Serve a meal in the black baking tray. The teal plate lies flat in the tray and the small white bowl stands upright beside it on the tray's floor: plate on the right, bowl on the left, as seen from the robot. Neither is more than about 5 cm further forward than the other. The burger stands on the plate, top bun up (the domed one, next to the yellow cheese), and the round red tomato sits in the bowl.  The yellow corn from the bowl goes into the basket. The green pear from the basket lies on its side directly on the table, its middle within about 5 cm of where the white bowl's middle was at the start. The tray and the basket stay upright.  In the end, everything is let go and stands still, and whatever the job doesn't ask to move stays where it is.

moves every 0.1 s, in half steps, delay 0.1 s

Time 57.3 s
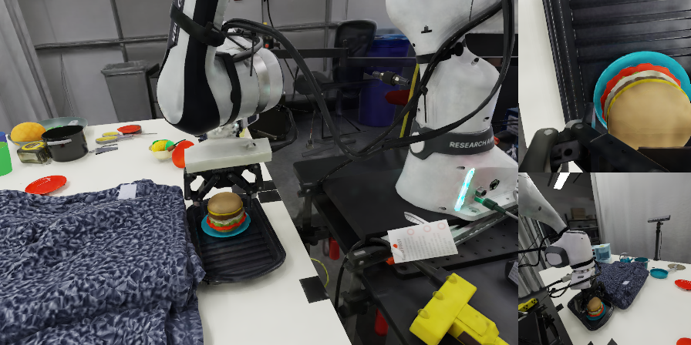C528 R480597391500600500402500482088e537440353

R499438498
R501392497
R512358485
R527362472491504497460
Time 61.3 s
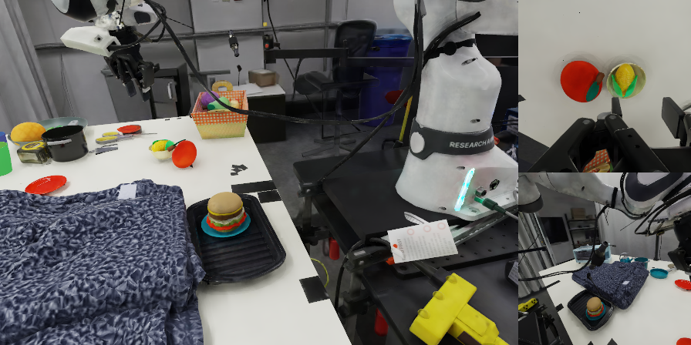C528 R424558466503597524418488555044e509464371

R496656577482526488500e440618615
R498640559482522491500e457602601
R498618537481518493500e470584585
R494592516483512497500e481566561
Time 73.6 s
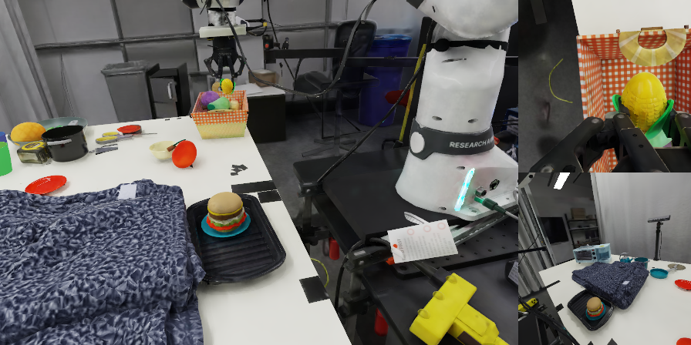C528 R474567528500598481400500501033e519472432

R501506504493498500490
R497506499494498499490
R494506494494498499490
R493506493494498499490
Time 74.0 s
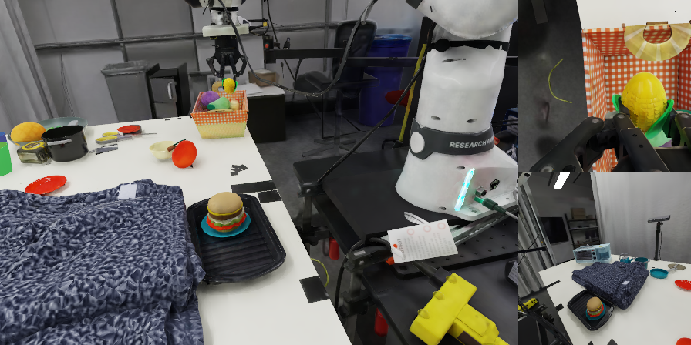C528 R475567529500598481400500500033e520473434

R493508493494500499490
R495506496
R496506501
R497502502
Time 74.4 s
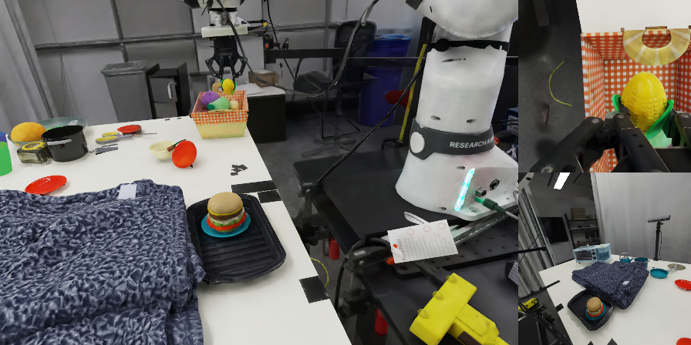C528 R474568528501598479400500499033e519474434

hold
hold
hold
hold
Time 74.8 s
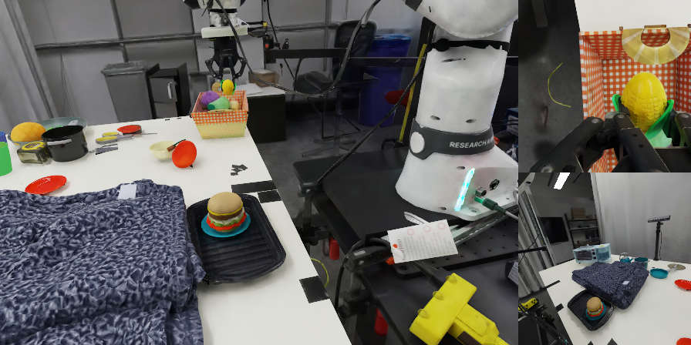C528 R474568528500598478400500499033e520475435

hold
hold
hold
R495520489499496498490
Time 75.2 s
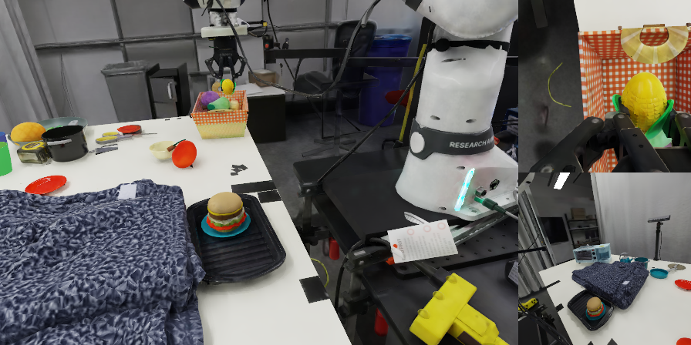C528 R474568528500598478400500500033e519475435

R487540480499490498490
R488564482500490500490
R488582486500490500490
R495592496506492501490
R499590506508494502490
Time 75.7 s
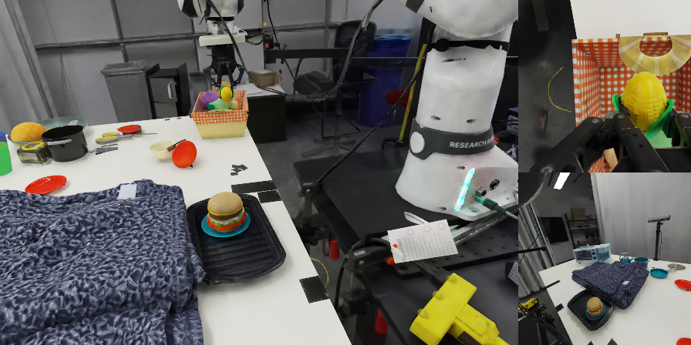C528 R472577525502597477400502498033e518479435

R500570507509496503490
R499558506515496504490
R499546506521496506490
R498540501524494503490
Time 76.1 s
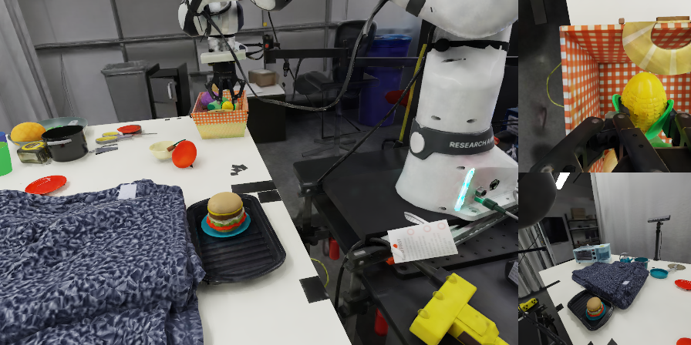C528 R472587527502598482400501498033e516483434

R502532496521494503490
R506526494518494502490
R508520494517496503490
R512516497517496503490
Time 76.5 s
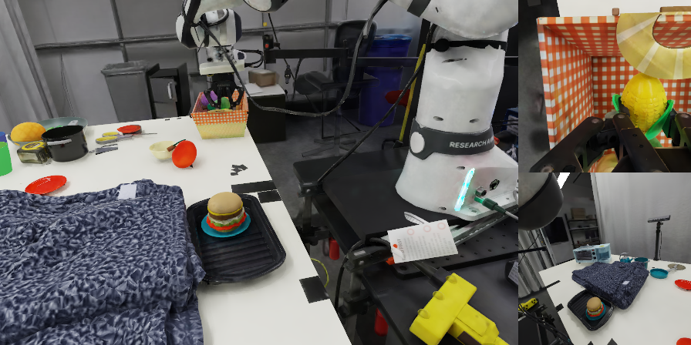C528 R471591527502599489400502497033e513483430

R512512497514496503490
R513510494514496503490
R511508495512496504490
R511504495511494502490
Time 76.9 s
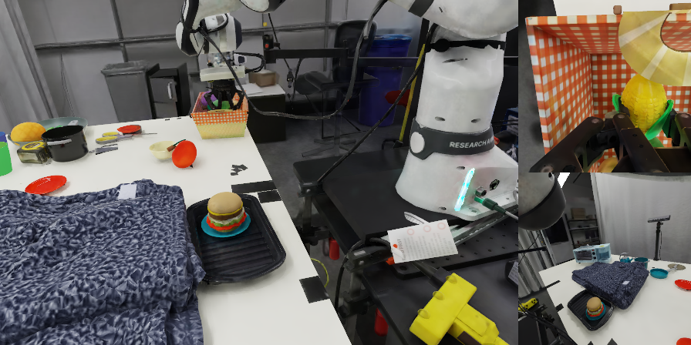C528 R471595527502600496400501498033e511483427

R510502493509494503490
R510498493507494503516
R510496493505494504516
R510494493504494502516
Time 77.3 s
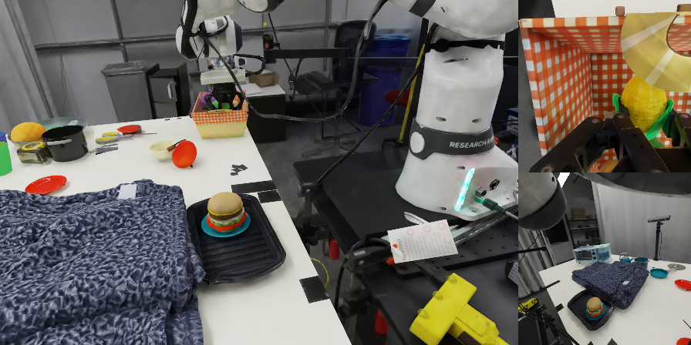C528 R471596527502600498400501498038e510482426

R508492494504494502510
R507492493504496502500
R508494490
R509496489
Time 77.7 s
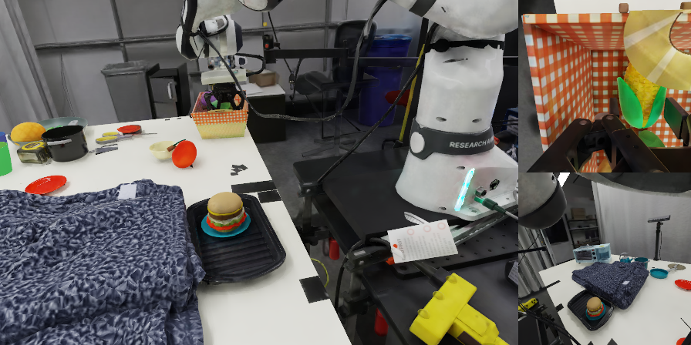C528 R471595528501600500400501496048e510481425

R509500492
R507502496
hold
hold
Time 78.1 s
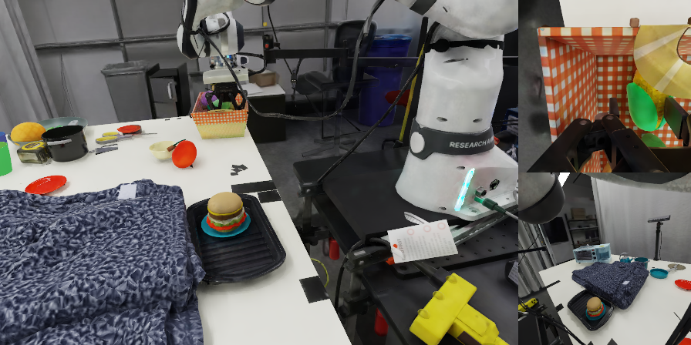C528 R473594526501600500400501496048e510480424

R495502503
R495502503
R495502503
R496500505
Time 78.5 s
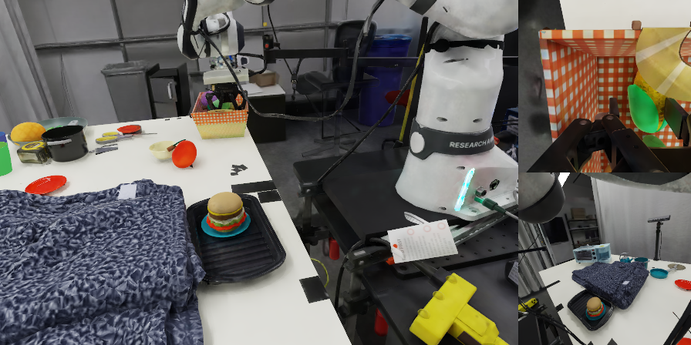C528 R473595526501600500400501496048e510480424

R496500505
R498500504
R498500504
R498500504
R498500504
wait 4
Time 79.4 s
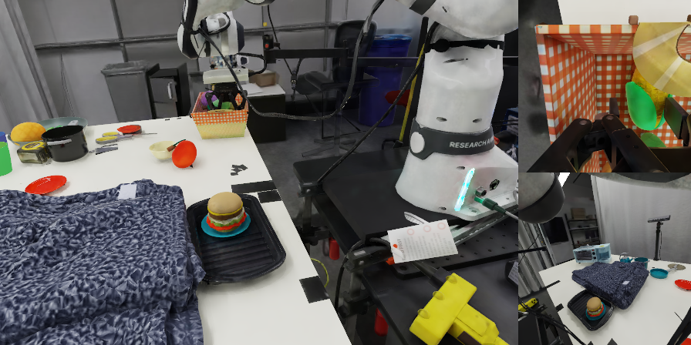C528 R472594527500600500400500496048e511479424

hold
R502472499
R502444499
R502396499
R507358496
R496344472496496501481
R483348449492492503481
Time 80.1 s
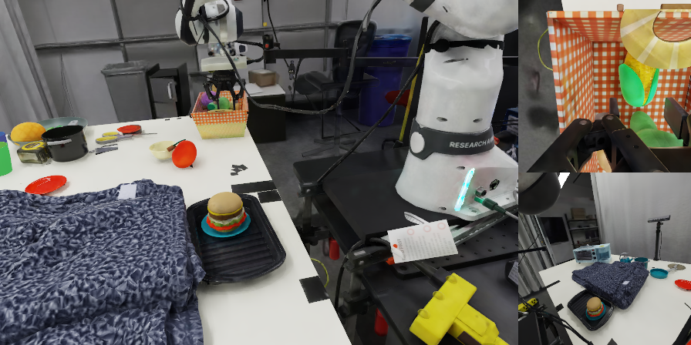C528 R470579529498600502400498495046e512473422

R471400423490486507484
R464452406489482509493
R463492397489478509500
R476512413492480506500
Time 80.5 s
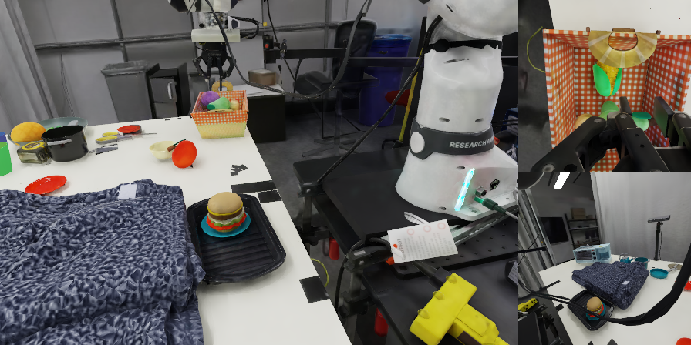C528 R463566522493600499401493490029e514464418

R471516416494480509500
R464512421496480515500
R455508415495478518500
R467504428496484515500
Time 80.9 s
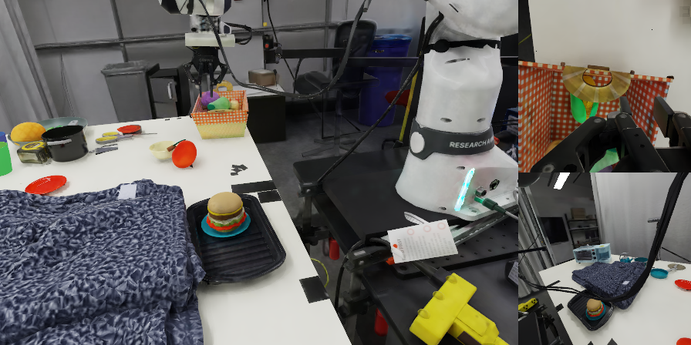C528 R455568510488599494403487479029e514461414

R466508427497484517500
R463514426498482518500
R457520418498480518500
R471518431498484516500
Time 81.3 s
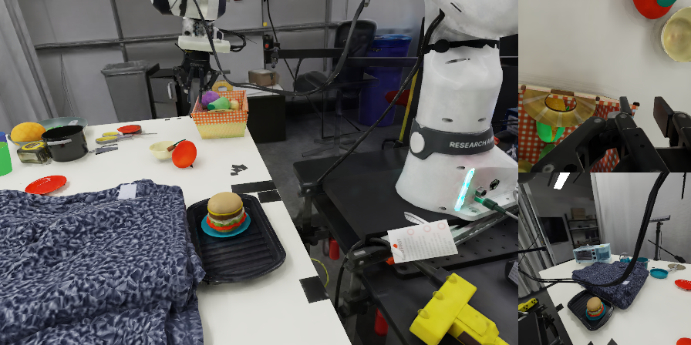C528 R447570501481598490407479471029e514459411

R474530436499484513500
R478538442499486513500
R482544447501486512500
R486544454501488512500
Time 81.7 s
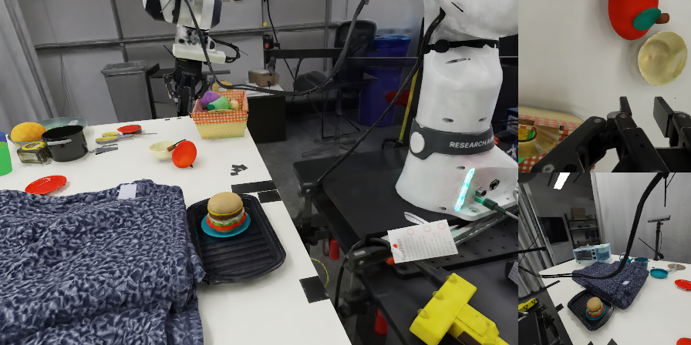C528 R441575492476596487410472465029e514459409

R491536465501492509500
R498534475502494506500
R503532483502496503500
R505532489
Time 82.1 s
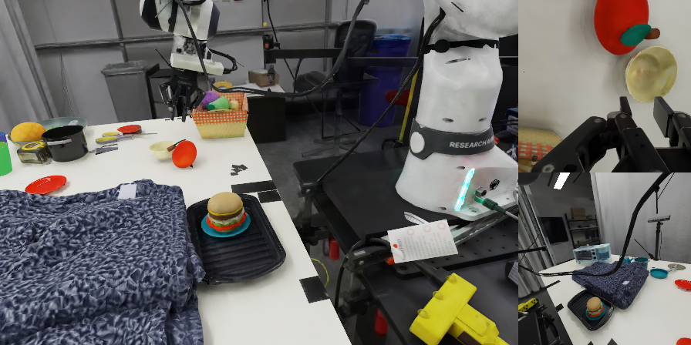C528 R438578487472595486413469462029e513459409

R507532493504496502500
R507534496
R507534496
R507534496503496501500
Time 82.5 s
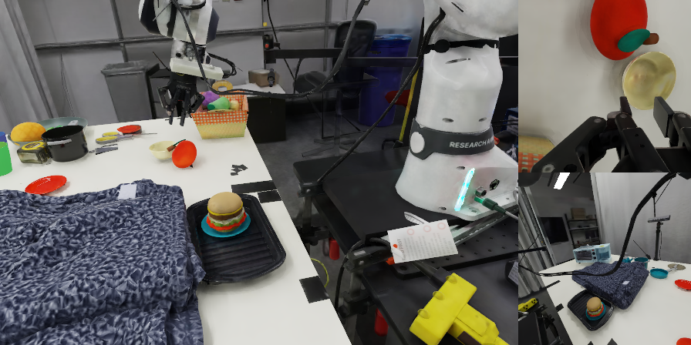C528 R437581486471595485414468461029e513460408

R508530497
R510524501
R511520505
R511516505
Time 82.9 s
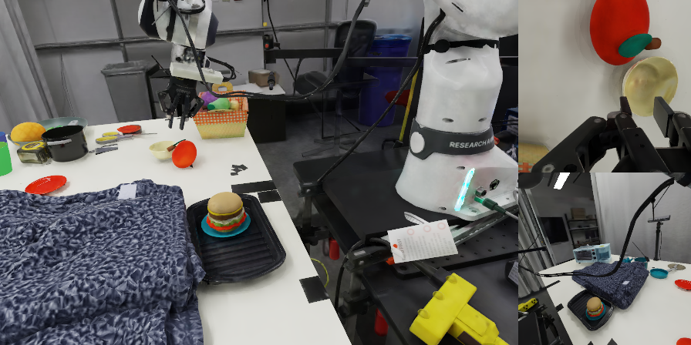C528 R437583485471595485414468460029e512461408

R511516505
R511516505
R509514503
R508512502
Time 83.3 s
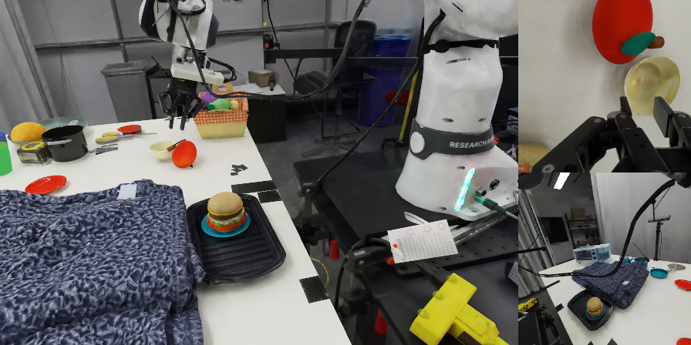C528 R438584485471595486414468460029e512461409

R506506501
hold
hold
R499496498
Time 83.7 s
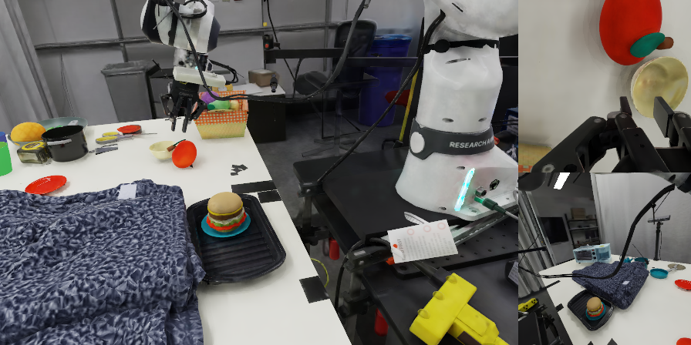C528 R438585486471595486414468459029e511462409

R499496498
R499496498
R499496498
R499496498
R499496498
R500496500
R500496500
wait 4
R498516497
R492532496
R488544493
R487556494
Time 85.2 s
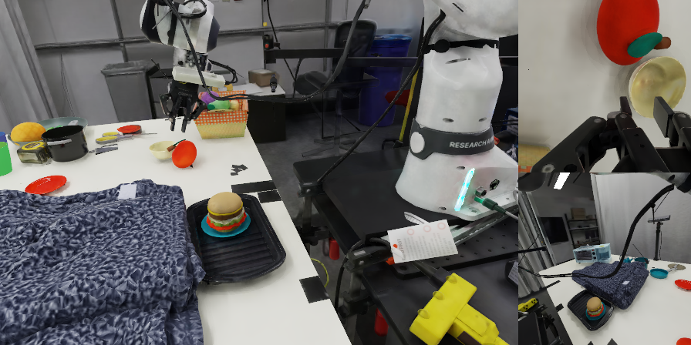C528 R438586485471595486414468460029e511463408

R486562497
R482562502
R480554506
R481548511
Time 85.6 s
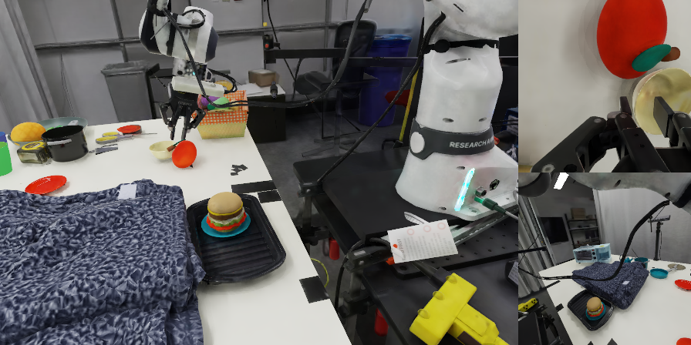C528 R437592483472595486414468460029e509466408

R482538512
R484532513
R487524513
R487520513
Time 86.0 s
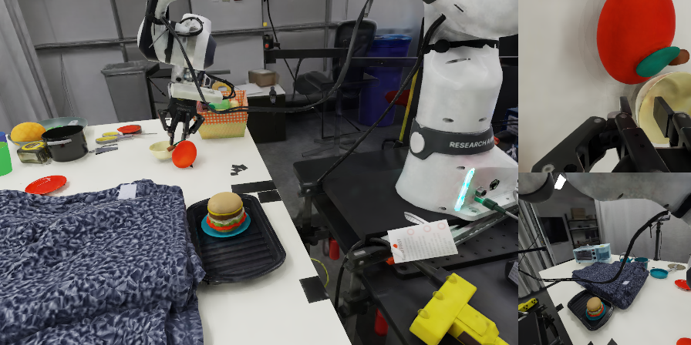C528 R436595482472595486414469460029e508468408

R489518512
R489516512
R489516512499498503470
R491516511499498503470
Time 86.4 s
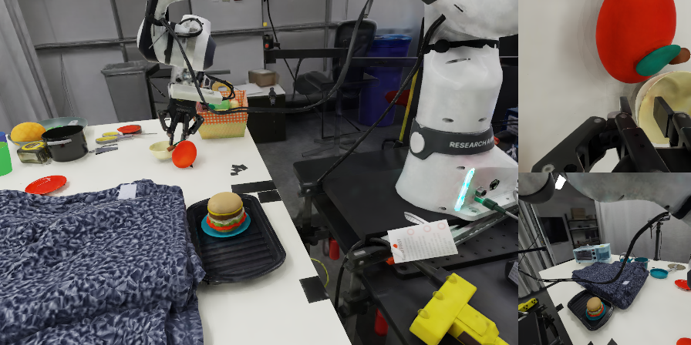C528 R435596483472595486414468460027e508469409

R494512509501500502473
R496508505500500500482
R497502499500500500491
R499500496500500500495
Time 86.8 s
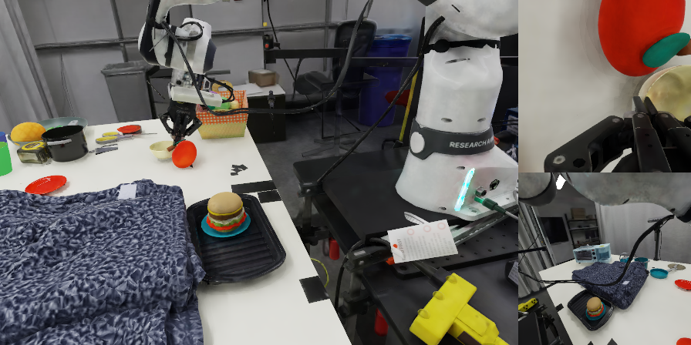C528 R435597484471595486414468460004e508470410

R502502496500500500495
R502502496499500498495
R502502496
R502502496
R502502496
R502502496
R504474495
R505448497
R505402497
R504360495
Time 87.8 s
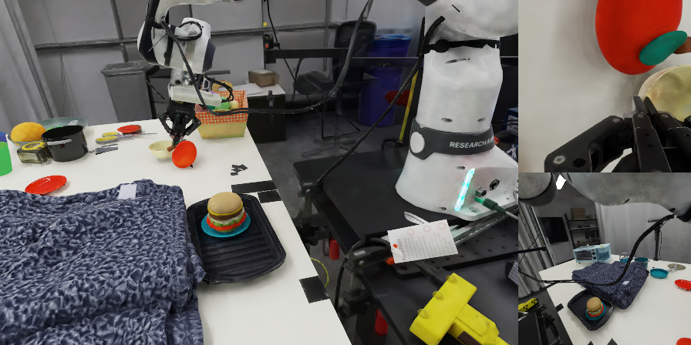C528 R434596485471595487415468459004e508470410

R508350490
R513360484
R523404480494502499495
R529444478495502496495
